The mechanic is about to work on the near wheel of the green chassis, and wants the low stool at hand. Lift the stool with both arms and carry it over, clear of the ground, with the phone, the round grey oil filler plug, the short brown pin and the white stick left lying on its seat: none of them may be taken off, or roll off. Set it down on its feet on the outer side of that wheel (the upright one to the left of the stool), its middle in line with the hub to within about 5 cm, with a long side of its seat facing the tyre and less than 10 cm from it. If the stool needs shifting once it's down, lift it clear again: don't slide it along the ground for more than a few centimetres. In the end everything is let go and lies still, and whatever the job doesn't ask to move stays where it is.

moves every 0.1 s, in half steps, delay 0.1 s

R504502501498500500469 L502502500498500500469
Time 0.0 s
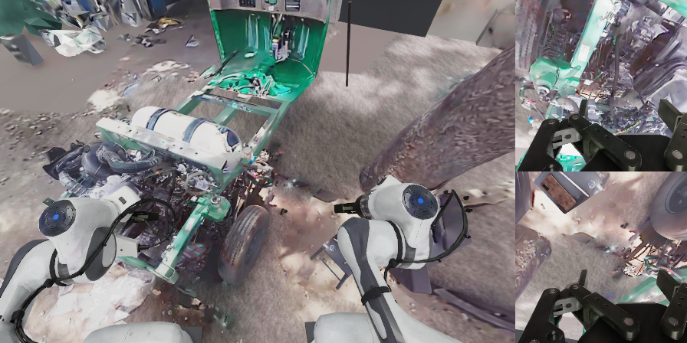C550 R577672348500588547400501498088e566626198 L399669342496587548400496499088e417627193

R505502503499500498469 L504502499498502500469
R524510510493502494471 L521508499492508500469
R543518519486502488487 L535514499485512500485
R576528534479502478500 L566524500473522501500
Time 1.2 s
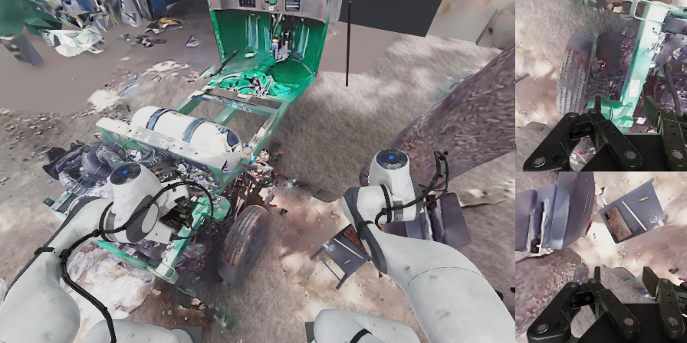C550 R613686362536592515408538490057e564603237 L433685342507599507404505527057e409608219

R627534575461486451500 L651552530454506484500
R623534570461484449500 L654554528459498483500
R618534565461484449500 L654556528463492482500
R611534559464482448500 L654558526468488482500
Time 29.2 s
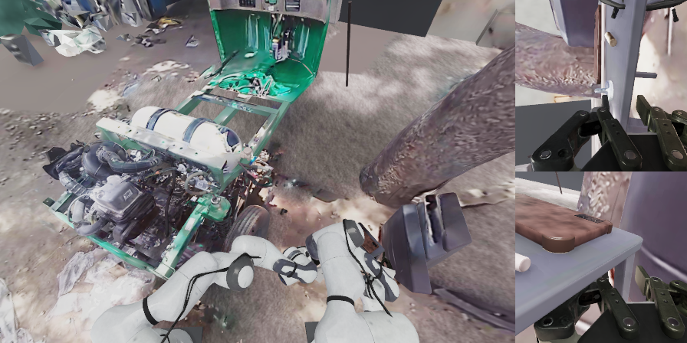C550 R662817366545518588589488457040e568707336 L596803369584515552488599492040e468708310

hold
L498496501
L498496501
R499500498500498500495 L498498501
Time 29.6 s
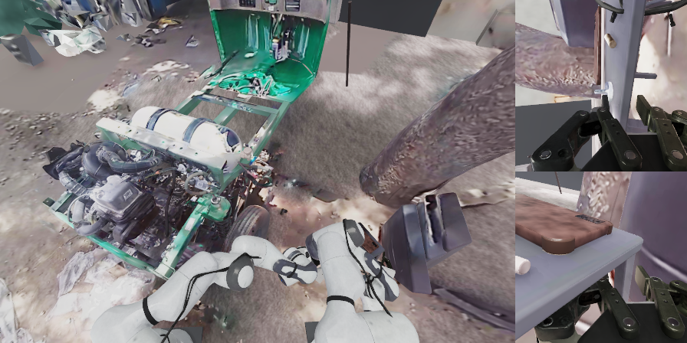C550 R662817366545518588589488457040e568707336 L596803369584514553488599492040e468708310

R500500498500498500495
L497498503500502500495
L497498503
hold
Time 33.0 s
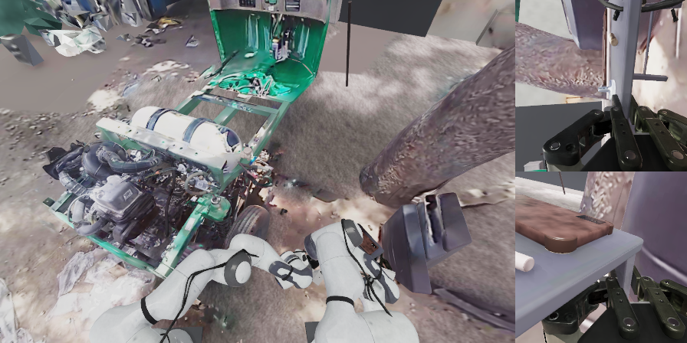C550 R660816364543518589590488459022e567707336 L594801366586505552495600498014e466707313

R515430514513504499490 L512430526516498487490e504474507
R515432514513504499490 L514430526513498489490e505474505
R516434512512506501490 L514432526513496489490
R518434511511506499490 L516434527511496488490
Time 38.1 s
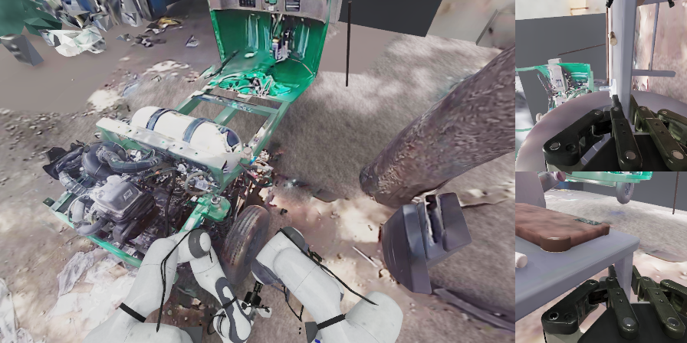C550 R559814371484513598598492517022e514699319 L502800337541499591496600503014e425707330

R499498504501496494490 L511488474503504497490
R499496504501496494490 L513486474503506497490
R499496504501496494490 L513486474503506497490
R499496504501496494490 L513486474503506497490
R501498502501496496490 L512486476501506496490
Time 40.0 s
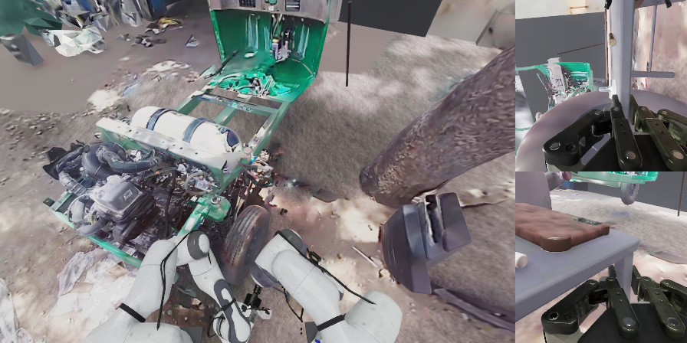C550 R558814372482513597598491519022e513701318 L502801336540499591496600503014e423710329

R508520502 L512498486501506496490
R508520502 L512498486501506496490
R508522502 L514498487501506496490
R510522501 L514498487501508496490
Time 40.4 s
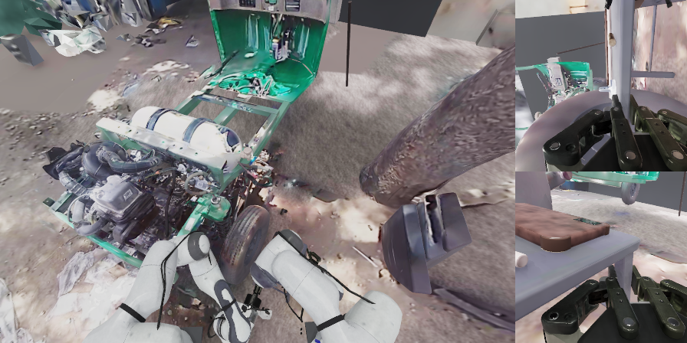C550 R557815372481513597598491520022e513702318 L502802336540499592495600503014e423711329

R510522501 L514500487501508496490
R509526496500504498540 L514512487501508496540
R508528492500504498540 L514524487501508496540
R509528490500504498540 L509524480501508496540
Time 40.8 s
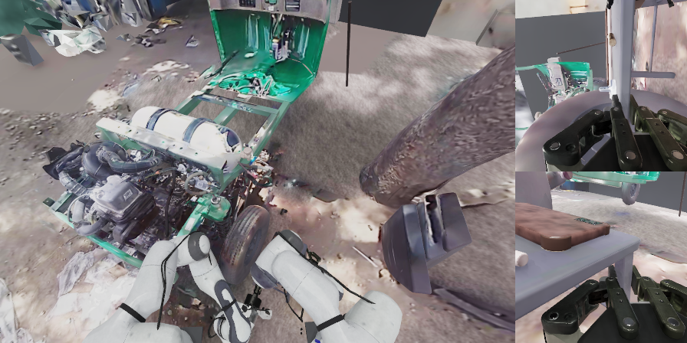C550 R558814373482511598598490519033e513702318 L502802336540497592496600504023e424712329

R502536484496502499535 L507530471499508498540
R497542472492500500523 L502536451496508499532
R495544464492500500510 L496538435494508499519
R495542453492500500500 L495536422494510499507
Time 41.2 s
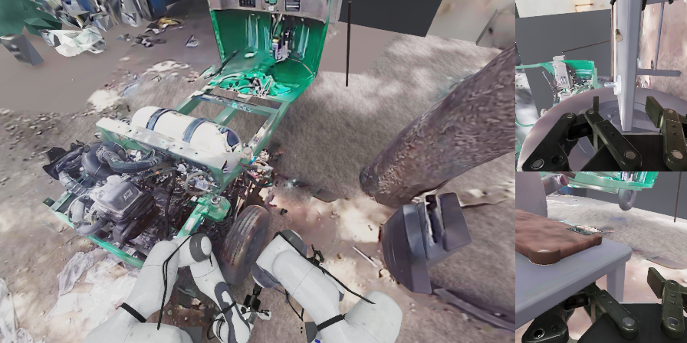C550 R560813373482509598598489518069e514703318 L500801333539495592497600507068e427713328

R498540444492500500500 L492536416492510498500
R495534439490500499500 L493526422490508499500
R494528435489500501500 L496514433488508499500
R490522442489502501500 L496502451487506501500
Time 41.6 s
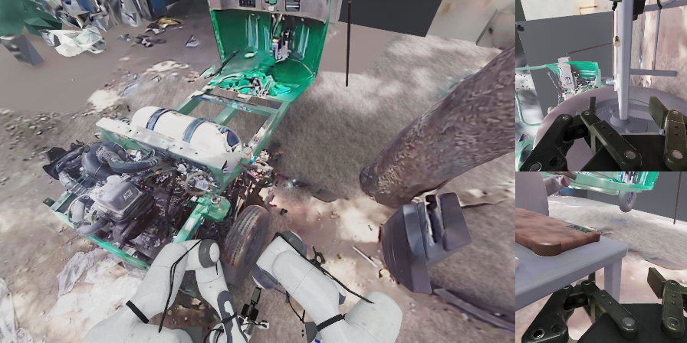C550 R561813370482508598597488519069e514704317 L499800323541492591497599510069e433715326

R487518447489502503500 L492498467485506500500
R484522457489502503500 L492508482485504502500e489486510
R483526463489502503500 L499514489487506503500e487486509
R482528466487502503500 L501518496487506503500
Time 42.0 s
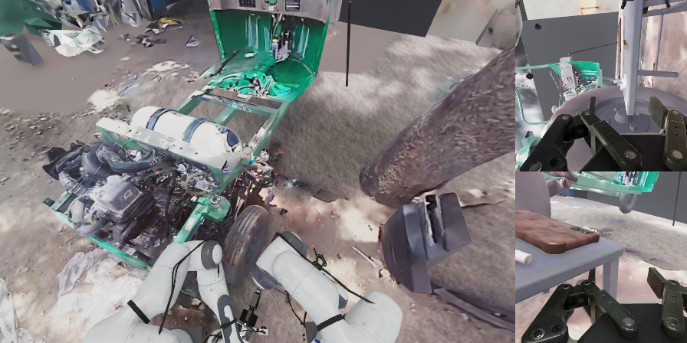C550 R562811367482508598597487519069e514704317 L497797319540493591499600509069e435715326

R481528468486502505500 L505518497489508503500
R481530468486502505500 L510518494489508503500
R481530468486502505500 L513518491489510503500
R484526473489502503500 L513518491491510504500
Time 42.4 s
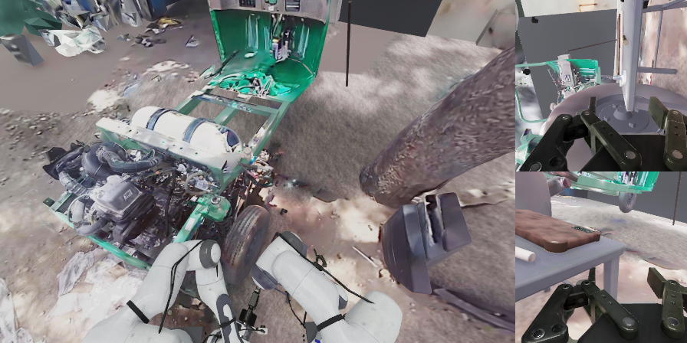C550 R561813365482509598597488519069e514704317 L497798320540494592498600507069e433715326

R489520485491502502500 L510514494493508502500
R495512495494500500500 L505510497496506501500
R500504502 L500508500
R499502506 L498506500
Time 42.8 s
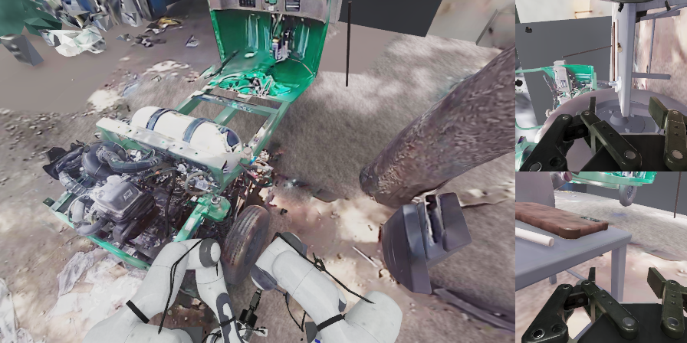C550 R560815363483512598598490518069e513704317 L498799319543497590497600505069e433713327

R499500506 L496506501
R499500504 L496504499
R503500505
R503500503
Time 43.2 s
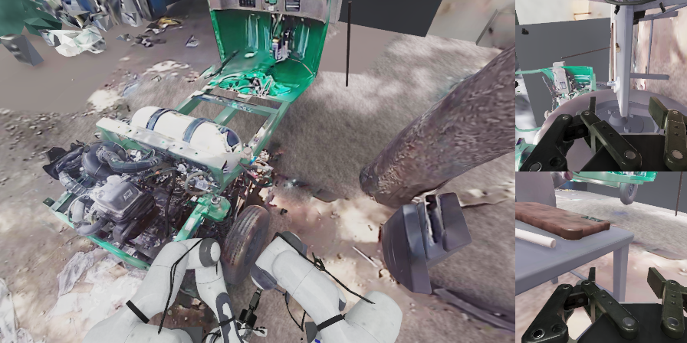C550 R559815363482513598598490519069e513703317 L498799319543498590497600504069e433713327

R504500501
hold
hold
hold
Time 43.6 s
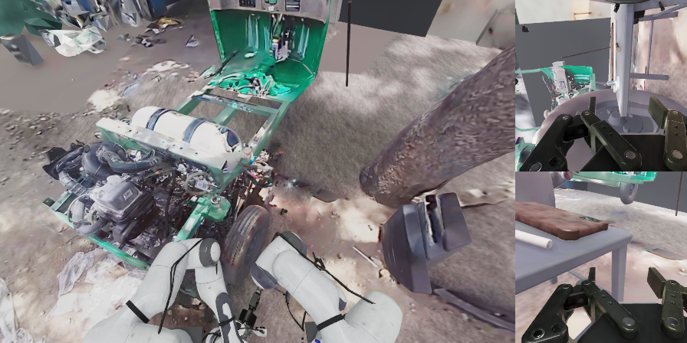C550 R559815363482513598598490519069e513703317 L498799319543498590497600504069e433713327

hold
hold
hold
hold
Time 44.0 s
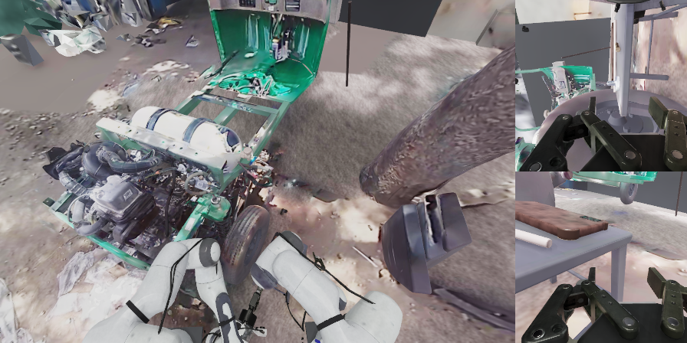C550 R559815363482513598598490519069e514703317 L498799319543498590497600504069e433713327

hold
hold
hold
hold
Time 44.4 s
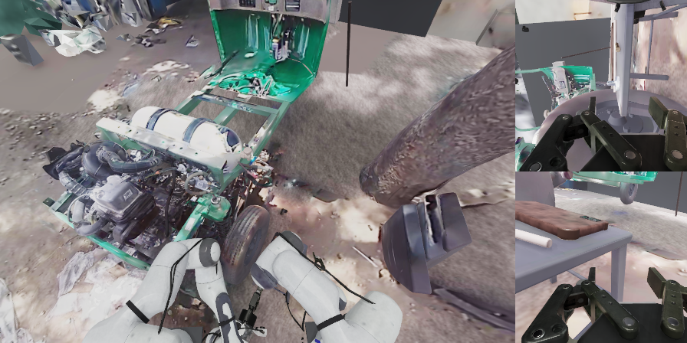C550 R559815363482513598598490519069e514703317 L498799319543498590497600504069e433713327

hold
hold
hold
hold
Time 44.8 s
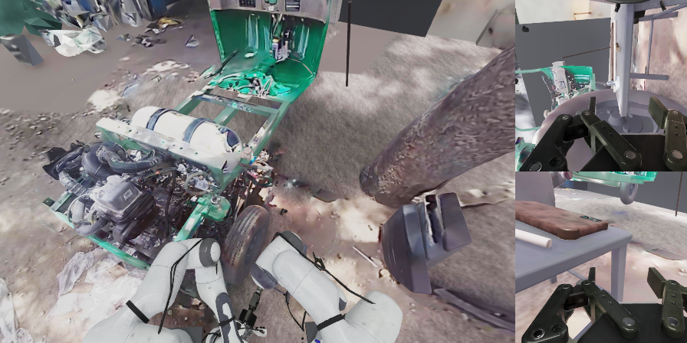C550 R559815363482513598598490519069e514703317 L498799319543498590497600504069e433713327

done
